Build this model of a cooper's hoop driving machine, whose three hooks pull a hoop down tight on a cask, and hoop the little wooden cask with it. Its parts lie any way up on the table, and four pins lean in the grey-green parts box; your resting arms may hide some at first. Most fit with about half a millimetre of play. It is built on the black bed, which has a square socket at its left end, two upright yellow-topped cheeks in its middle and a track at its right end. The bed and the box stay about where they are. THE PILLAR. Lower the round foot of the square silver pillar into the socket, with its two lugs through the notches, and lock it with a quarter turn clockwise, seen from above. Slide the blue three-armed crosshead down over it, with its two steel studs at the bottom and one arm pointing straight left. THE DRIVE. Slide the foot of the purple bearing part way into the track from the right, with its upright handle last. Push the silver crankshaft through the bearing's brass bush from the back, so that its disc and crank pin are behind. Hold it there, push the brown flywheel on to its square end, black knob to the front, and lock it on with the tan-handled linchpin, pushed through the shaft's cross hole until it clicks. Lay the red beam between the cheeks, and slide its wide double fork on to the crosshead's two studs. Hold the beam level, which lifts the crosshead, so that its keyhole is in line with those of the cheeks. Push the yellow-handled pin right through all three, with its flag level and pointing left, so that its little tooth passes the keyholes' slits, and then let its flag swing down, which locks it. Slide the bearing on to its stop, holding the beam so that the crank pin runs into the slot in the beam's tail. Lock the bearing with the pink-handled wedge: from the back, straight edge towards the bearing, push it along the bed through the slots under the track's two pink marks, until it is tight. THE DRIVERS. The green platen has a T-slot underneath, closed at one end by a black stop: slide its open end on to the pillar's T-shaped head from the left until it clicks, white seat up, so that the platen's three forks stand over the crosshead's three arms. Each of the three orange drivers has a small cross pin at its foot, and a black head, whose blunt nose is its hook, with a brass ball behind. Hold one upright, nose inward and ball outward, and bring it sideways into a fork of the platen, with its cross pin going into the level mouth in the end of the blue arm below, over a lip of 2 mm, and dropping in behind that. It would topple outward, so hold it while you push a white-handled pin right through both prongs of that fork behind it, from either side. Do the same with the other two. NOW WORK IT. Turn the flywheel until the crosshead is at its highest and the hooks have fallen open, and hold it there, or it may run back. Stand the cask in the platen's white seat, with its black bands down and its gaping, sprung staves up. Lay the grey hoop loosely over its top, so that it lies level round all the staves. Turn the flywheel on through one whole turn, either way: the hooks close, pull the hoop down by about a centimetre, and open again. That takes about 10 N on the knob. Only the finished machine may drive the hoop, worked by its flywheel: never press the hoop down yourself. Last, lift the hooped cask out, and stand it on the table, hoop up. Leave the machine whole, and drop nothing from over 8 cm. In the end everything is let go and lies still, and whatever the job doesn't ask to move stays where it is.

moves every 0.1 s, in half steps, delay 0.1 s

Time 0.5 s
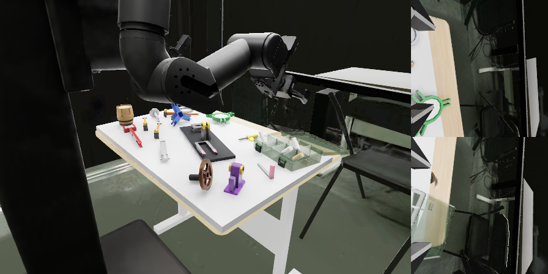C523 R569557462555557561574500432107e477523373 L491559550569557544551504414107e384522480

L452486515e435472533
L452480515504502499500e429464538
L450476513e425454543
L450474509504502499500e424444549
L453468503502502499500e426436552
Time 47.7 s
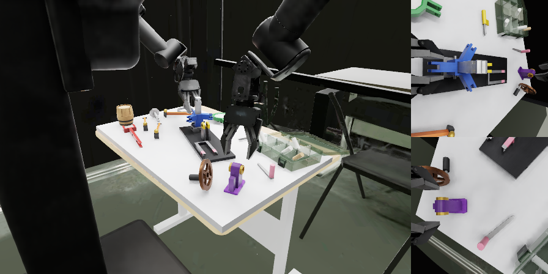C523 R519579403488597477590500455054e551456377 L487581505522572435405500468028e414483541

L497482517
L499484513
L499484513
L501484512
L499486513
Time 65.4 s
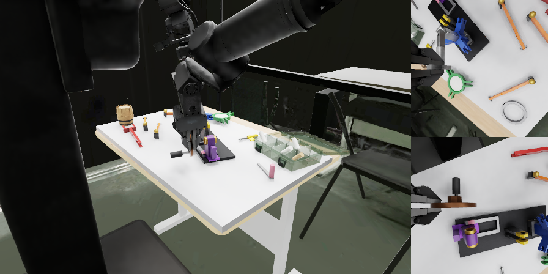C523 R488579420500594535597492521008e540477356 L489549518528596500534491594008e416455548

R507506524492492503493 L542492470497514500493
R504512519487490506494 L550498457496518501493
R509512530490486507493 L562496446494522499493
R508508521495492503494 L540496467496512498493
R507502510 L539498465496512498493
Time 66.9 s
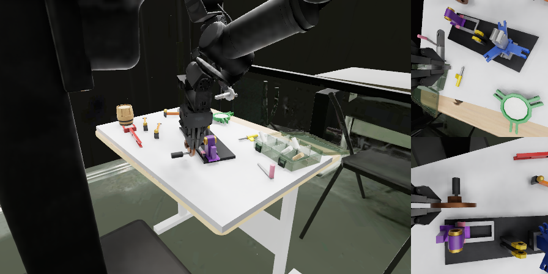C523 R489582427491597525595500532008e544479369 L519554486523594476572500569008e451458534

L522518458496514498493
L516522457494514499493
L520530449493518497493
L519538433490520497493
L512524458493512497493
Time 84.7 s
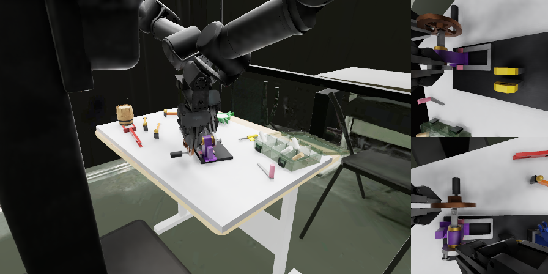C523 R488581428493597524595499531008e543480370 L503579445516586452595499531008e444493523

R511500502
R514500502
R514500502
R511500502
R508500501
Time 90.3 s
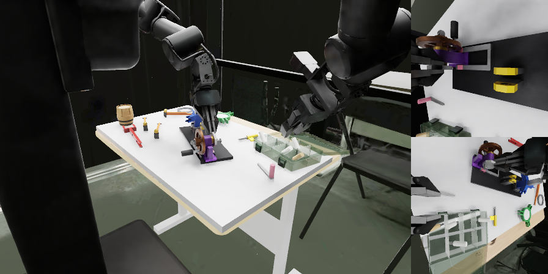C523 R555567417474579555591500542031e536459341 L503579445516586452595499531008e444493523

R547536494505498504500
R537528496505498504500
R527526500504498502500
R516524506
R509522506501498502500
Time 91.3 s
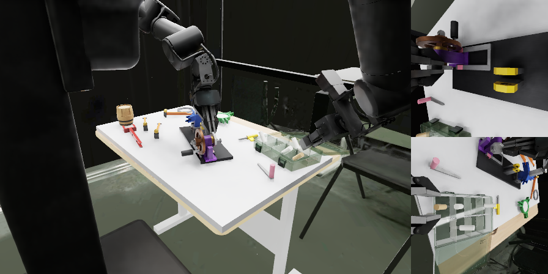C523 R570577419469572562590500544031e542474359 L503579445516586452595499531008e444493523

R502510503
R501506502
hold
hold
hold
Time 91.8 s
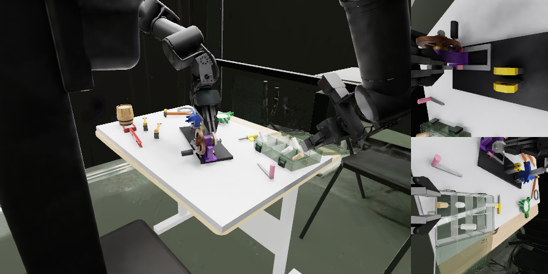C523 R570579419469572562589500545031e542478362 L503579445516586452595499531008e444493523

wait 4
R490520517
R481540533
R477542536
R484536526
R495520513500502500469
R498508504500500500469
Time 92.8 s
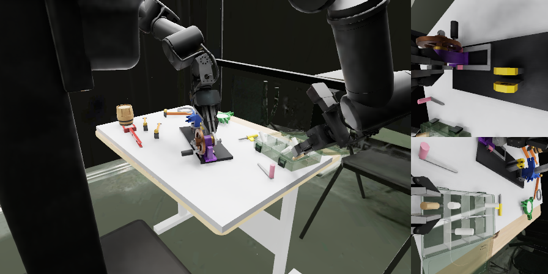C523 R567587426468572562589501545026e541483367 L503579445516586452595499531008e444493523

R502500499500500500480
R502500499500500500489
R502500499500500500489
R502500499499500498489
R504488492
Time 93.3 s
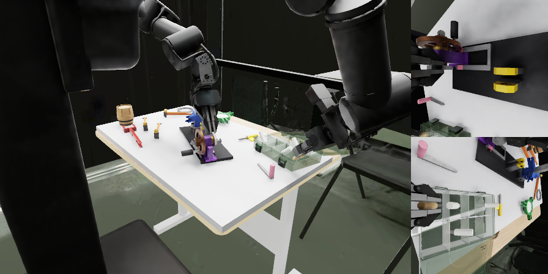C523 R567587426468572562589501546013e541483367 L503579445516586452595499531008e444493523

R508472484
R511460485
R507454493
R503446498
R505442497
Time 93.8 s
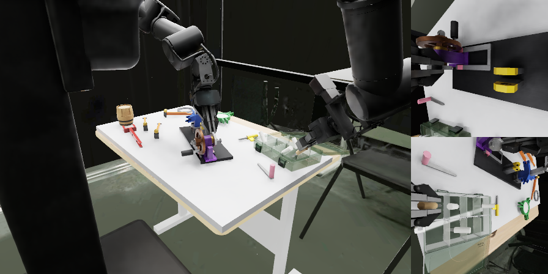C523 R567579423468572561589501546013e542475361 L503579445516586452595499531008e444493523

R494434502500492490490
R479426505498482480490
R465416513499478474490
R455414517498476472490
R442420519498474472490
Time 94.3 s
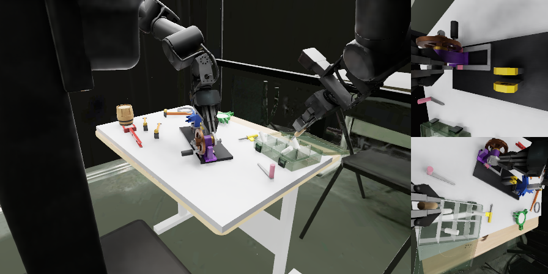C523 R562563423471579554581491557013e540461348 L503579445516586452595499531008e444493523

R433424520498472472490
R432438518497474478490
R435450519496476481490
R447464515498482484490
R443468513497482485490
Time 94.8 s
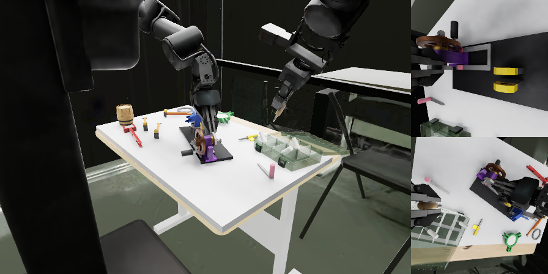C523 R546549426477587544563479575013e531454335 L503579445516586452595499531008e444493523

R436474511494478485490
R440474513497480485490
R442480512497480485490
R435484512494478485490
R435486512495480489490
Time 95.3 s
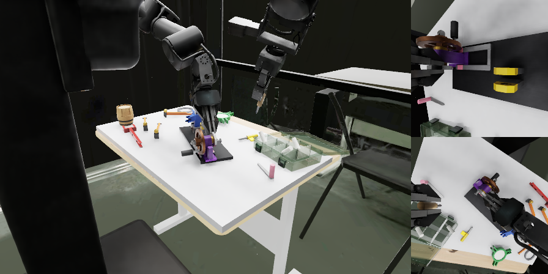C523 R532544428483592535545475586013e529454333 L503579445516586452595499531008e444493523

R432492511495478489490
R429498511492476486490
R429498511493476490490
R429502511493476493490
R431508510490476490490
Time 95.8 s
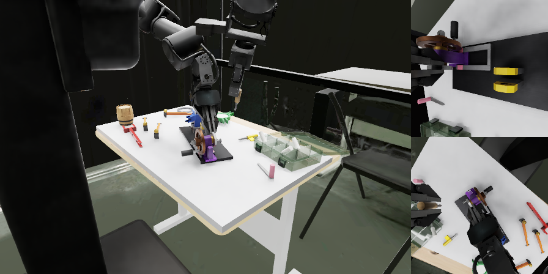C523 R517543430488596527525477594013e534455339 L503579445516586452595499531008e444493523

R433508508493478490490
R433514508493476493490
R430522508489474491490e554518608
R435520509491476491490e546518607
R439526507491476494490
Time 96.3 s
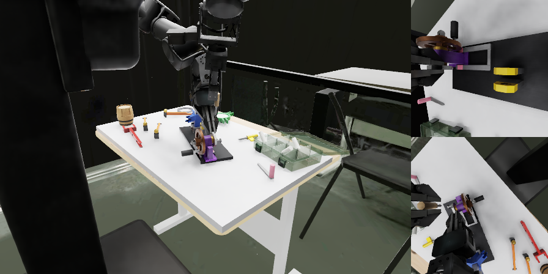C523 R502547433494598517503483599013e545460358 L503579445516586452595499531008e444493523

R441538507490474493490
R449538507490476493490
R461540503491480494490
R472538505492482496490
R478536501492486496490
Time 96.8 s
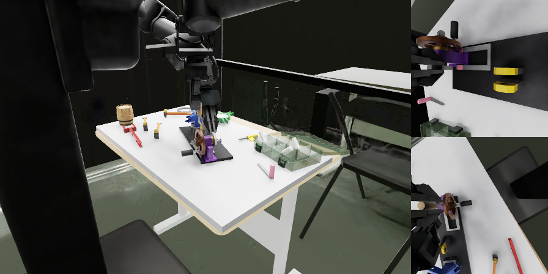C523 R490555435497600508483492598013e550468383 L503579445516586452595499531008e444493523

R482528503494488495490
R487520502495490496490
R492518503497492500490
R496518501497494500490
R497516502499496498490
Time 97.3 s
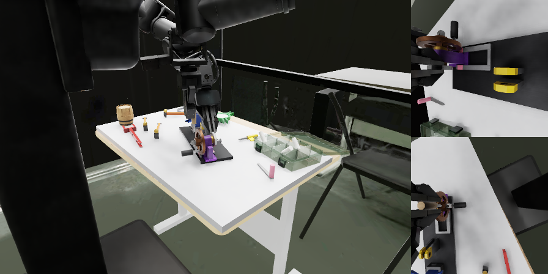C523 R486562436500600503473497596013e548472393 L503579445516586452595499531008e444493523

R496514501498494497490
R496514501498494497490
R497514502497494500490
R498510501
hold
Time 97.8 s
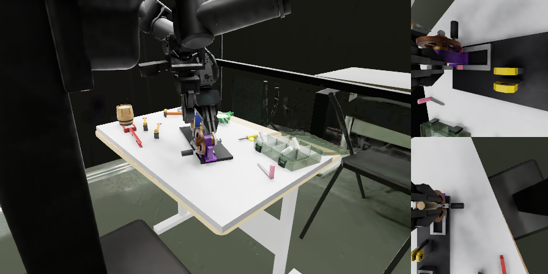C523 R485565436501600500469500595013e547473397 L503579445516586452595499531008e444493523

hold
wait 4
R502504499
R502506499
R502512499
R502514499
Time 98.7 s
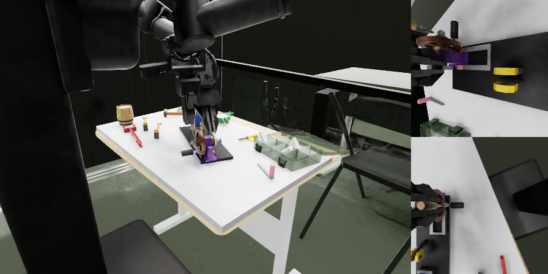C523 R485566436501600501469499595013e547474397 L503579445516586452595499531008e444493523

R502510499
R500506497
R499506498
R499508498
R499508498
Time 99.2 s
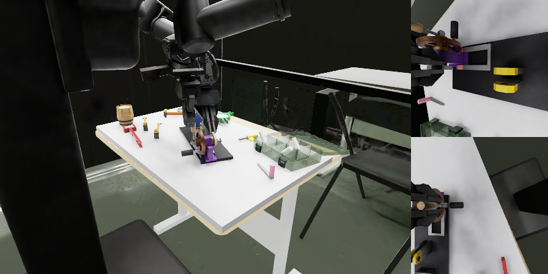C523 R486568436501600501469499595013e547475397 L503579445516586452595499531008e444493523

R500508497
R500508497
R500504497
R500502500
hold
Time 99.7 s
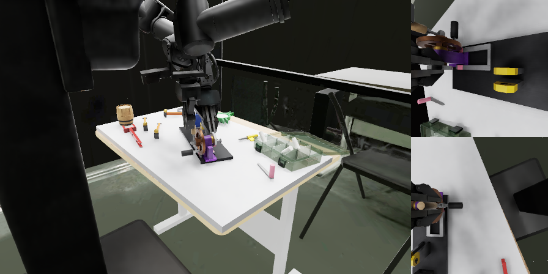C523 R486570436501600501469499595013e547475397 L503579445516586452595499531008e444493523

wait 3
R500506500
R500512500
R500514500
R500514500501500502490
R500514500
R500514500
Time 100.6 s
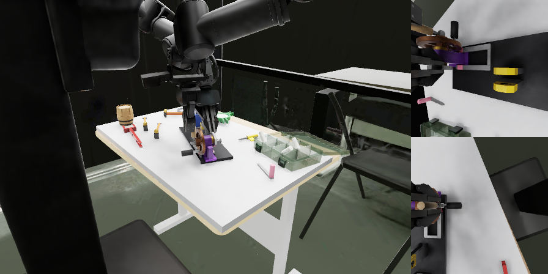C523 R486573436500600501469499595013e546477397 L503579445516586452595499531008e444493523

R500510500
R499504498
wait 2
R500502500500500500514 L500500500500500500514
R500502500500500500514 L500500500500500500512
R500502497500500500512 L500500500500500500510
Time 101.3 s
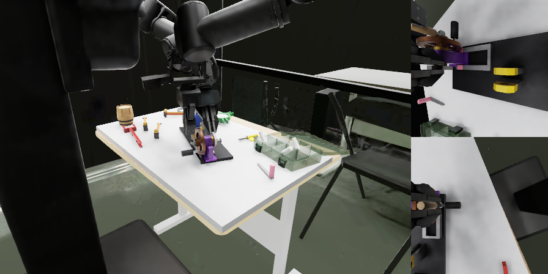C523 R486574436500600501469499595014e546477397 L503579445516586452595499531009e444493523

hold
hold
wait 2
R500482500 L497486510
R500466500 L494470516
R501446502 L496452530
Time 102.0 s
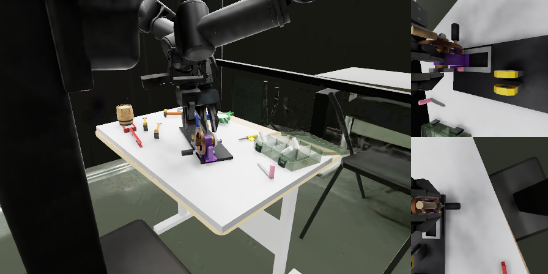C523 R485572436500600501469499595025e546476397 L502577445515586452595500530018e443492524

R503434500 L495442535
R502456503 L486448546
R502484503 L478456555
R503498500 L484474540
R517486510 L480482541502500499500
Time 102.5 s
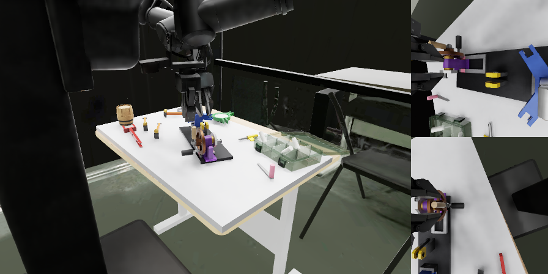C523 R485563436500600501469499595025e548471395 L498566455516586452595500531018e436485533

R531474522 L470484551503500500500
R540468533500498500500 L464484567
R528480522e508468497 L480488538
R541490530e507468500 L477496541
R552494539 L467496550503500500500
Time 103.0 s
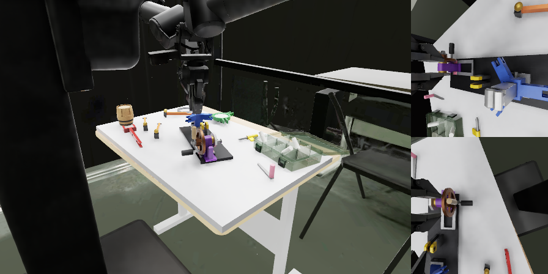C523 R491559440498600500467499594025e550465393 L491563466515587453595500531018e427479540

R567492553502500496500 L458498566
R545494537 L476496539
R544500535503500498507 L476502542
R549506539500498500507 L467502550503502498500
R566506549500500497505 L457504564
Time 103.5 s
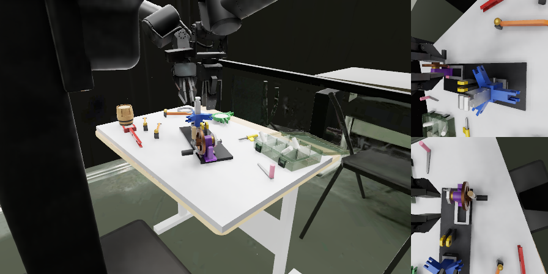C523 R502558449499600500465499594029e551460393 L483562477515588454595500531018e416474544

R545504537 L472502540
R541508534e501484522 L474504543504498502500
R548514540500498500500e498484528 L465506551
R565516547 L459508563
R545510532 L471506542
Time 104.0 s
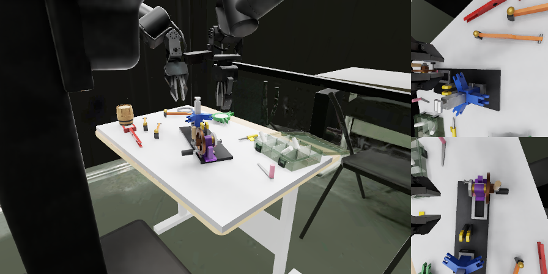C523 R514561459499600500464499593032e551457397 L474563489515588456595499530018e403470547

R540514533500498497500 L474508543
R544522538 L467508550503500500500
R557526546500498500500 L458512566
R538516530 L474508543
R538520530 L472510544503498500500
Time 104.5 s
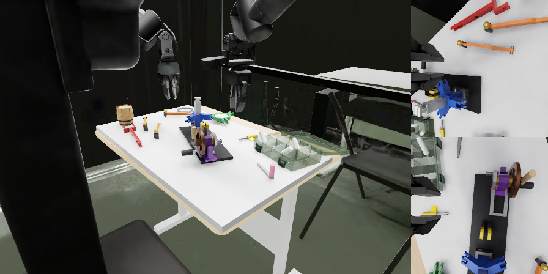C523 R526566467500600501462499593032e550458403 L465565501514589457595500531018e392466546

R540528536 L465510551e469480498
R553534544499498498500e484512550 L457514564506498501500e465478495
R535522529e488506538 L473508546
R535528525 L478504535
R537536528 L477504536
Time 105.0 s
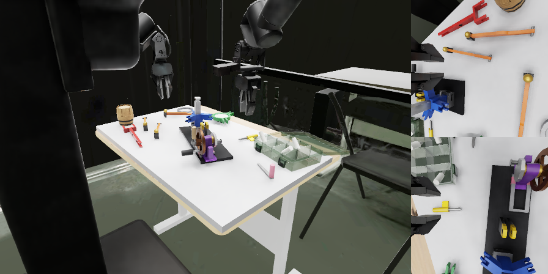C523 R535572475500600500461500592032e547461412 L458567511514590458595499531019e385463545

R538538530500500500500 L476506542
R531532522 L480506534
R522528517499498498500 L489504520
R516524513 L496502508
R510520510 Le508490504
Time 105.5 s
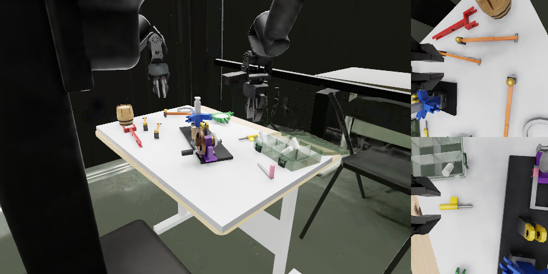C523 R543580481500600500460500591032e542467419 L453568518514590459595499531019e381462544

R510518507 Le509490506
R507516507 L502498503
R507514507 L502498503
R506512505
R506512505
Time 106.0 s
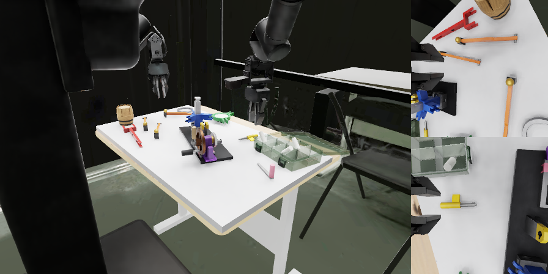C523 R545584483500600500459500591032e539471422 L453568518514590459595499531019e382461545

R505510504
R502506503e497514495
Re500512493 Le508494504
Le508494504
hold
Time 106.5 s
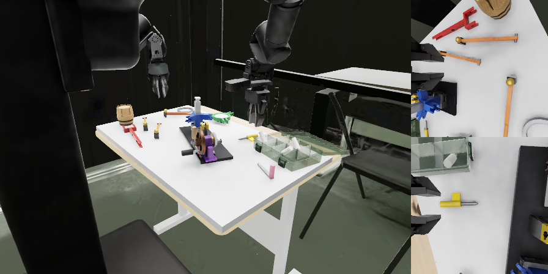C523 R545586484500600500459500591032e538474423 L453568518514590459595499531019e382460545

R503498498
R503498498
hold
hold
hold
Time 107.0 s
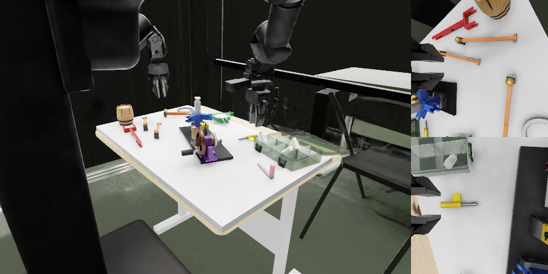C523 R546586484500600500459500591032e538474423 L453568518514590459595499531019e382460545

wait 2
R502518499
R502532499
R496538498500498500500
R496532498
R496520498
R497516500
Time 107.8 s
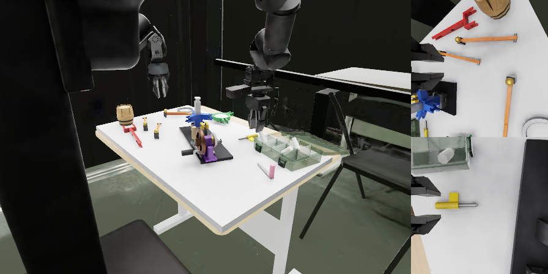C523 R546592483501600500459500591032e535479425 L453568518514590459595499531019e383460545

R497516500 Le511490505
R497518500 Le513488505
R497518500e489522498
R496516501e489524498
R493514500
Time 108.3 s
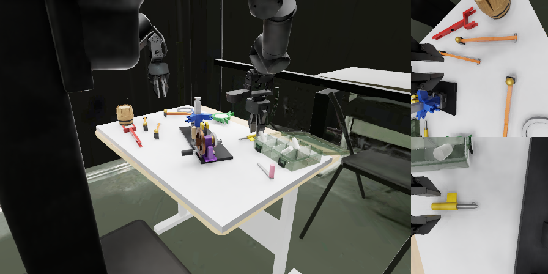C523 R546595483501600500458500591032e532482426 L453568518514590459595499531019e384458546

R497508500500500500469
R497504502500498500469
R495502503501500502480
R496502501501500502489
R496502501500500500489
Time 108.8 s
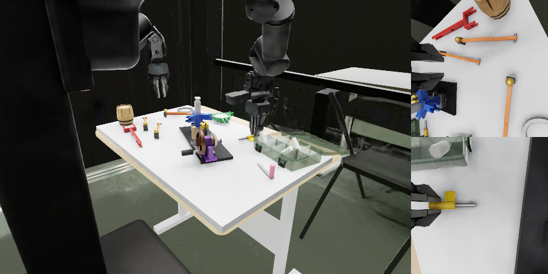C523 R546596483501600500458500591013e531484426 L453568518514590459595499531019e384458546

R496502501500500500489
R496502501
R496502501
R496502501
R496502501
R497502500
R497502500
R497502500
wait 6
L515488497498486504500
L531476493494470509500
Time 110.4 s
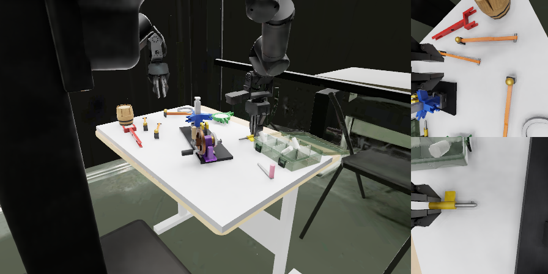C523 R546596483501600500459500591012e531484426 L453568518514590459595499531019e384458546

L543466492491466509500
L543464494490468507500
R497490500 L541464496490468507513
R497478500 L543464494490468507513
R502458499 L543464494491468509509
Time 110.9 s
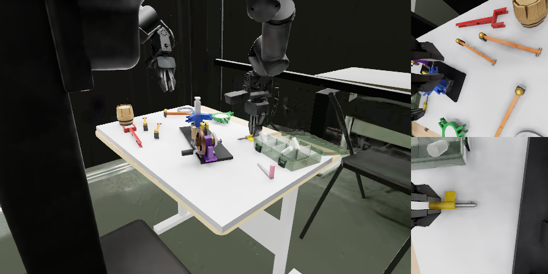C523 R545596483501600500458500591012e532483425 L461561516519588456581511557022e387457547

R507442503 L541462496490468510500
R499432508510508507490e545466449 L543462494489468508500
R492426513520516515490e548468432 L543464499489468508500
R488426514524520520490 L542466497490468510500
R481424518523520523490 L542466497490468510500
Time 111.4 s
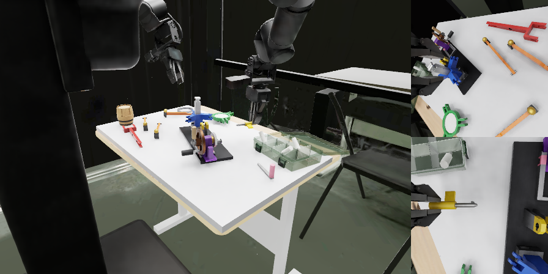C523 R544583483495600506464493593012e541476415 L471553514525585453558526577031e392455548

R489450512515512514490 L526478499493482505500
R488454514514512512490 L527478500493482505500
R475442520517516520490 L534474496487474509500
R486454515512512514490 L529478499492484506500
R486454515512512514490 L527480500495482506500
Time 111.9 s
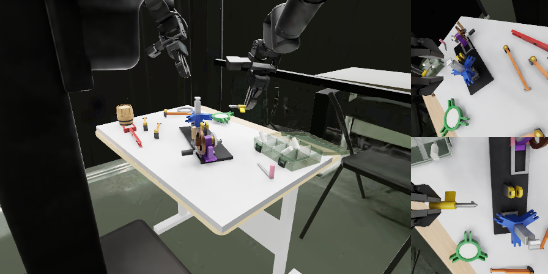C523 R538568487480595524482472594012e547471402 L480545513529582451536538585031e398453549

R472444520517516520490 L533474494488472511500
R483458514513512515490 L527480496492482506500
R479460515512510516490e507486483 L526482499492482506500
R468448520515514524490e507486478 L534476493487474509500
R482462513509510513490 L527482496492484506500
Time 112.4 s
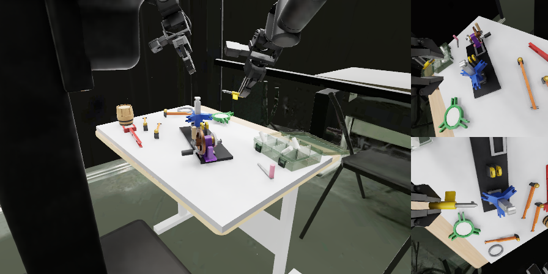C523 R532557492469587538498460591012e549469396 L486540511533580450515548586031e402453549

R483462514510510515490 L525484494490484507500
R469446522515514524490 L535480490485474510500
R480462514510510517490 L527484496492482506500
R478464513510510517490 L525486494490484507500
R471452521513514525490 L535482487484476512500
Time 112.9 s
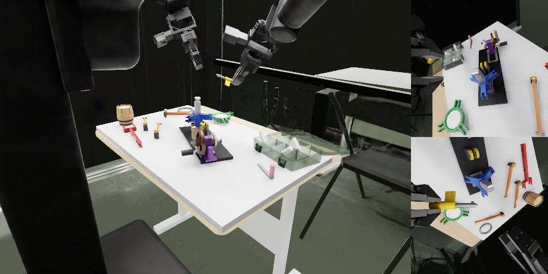C523 R526547496460577549515452587012e549469391 L494536509537577448496557582031e407452549

R482464513509508516490 L546482485482472513500
R497490502 L546486485482470513500
L526494492490484507500
L520498491492486506500
L524498485489482508500
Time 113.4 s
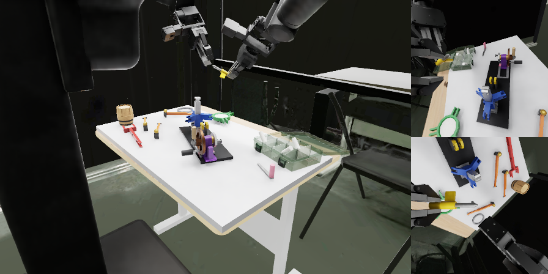C523 R522542498455571555523450584012e549469389 L502532506541574446476565572031e413453549

L523500484487484509500
L511504492493492505500
L511506495495492503500
L511506492493490505500
L510506490493492505500
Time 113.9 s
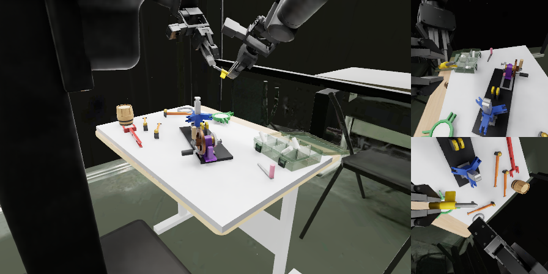C523 R522542498455571555523450583012e549469389 L508532503544572446463569562031e415454548

L509506491493492505500
L510506490493492505500
L510506490495492506500
L507506493496494505500
L502504496
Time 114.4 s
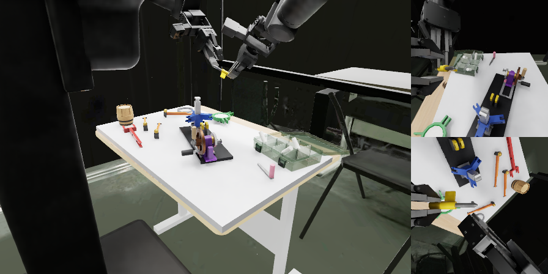C523 R522542498455571555523450583012e549469389 L511532501545571445456571555031e418456548

L497504500
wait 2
L505514489506504501500
L511526480513508501500
L513532474518512502500
L513532474518512502500
